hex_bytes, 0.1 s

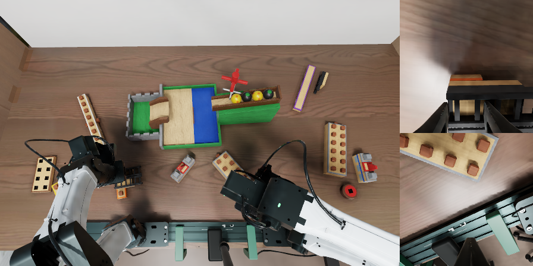R 134 661 21, 0 100 0, 88 0 -48, 0. L -297 759 129, -3 99 14, 98 0 19, 29. Camera 806, -2 94 34, 100 2 0

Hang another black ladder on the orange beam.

83376C7878838117DB8F7801801794800800800B1B
